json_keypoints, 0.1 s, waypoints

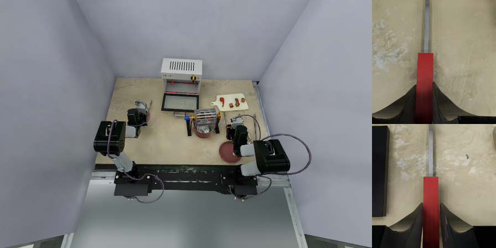R 308 -280 26, 87 7 -49, 8 -100 1, 18. L 391 285 29, 84 -13 -53, -16 -99 -1, 18. Camera -156 20 979, 47 -1 -88, 1 -100 2
{"right": {"points": [204.0, -288.5, 84.9, 306.8, -261.4, 26.0, 309.9, -299.4, 26.4]}, "left": {"points": [290.0, 299.8, 92.3, 387.8, 265.9, 28.7, 393.7, 303.3, 29.2]}}

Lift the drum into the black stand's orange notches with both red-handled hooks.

{"right": {"points": [200.9, -289.4, 82.5, 303.8, -271.5, 22.6, 305.3, -291.4, 22.6]}, "left": {"points": [294.8, 297.2, 84.8, 394.9, 268.2, 24.5, 398.6, 287.8, 24.6]}}
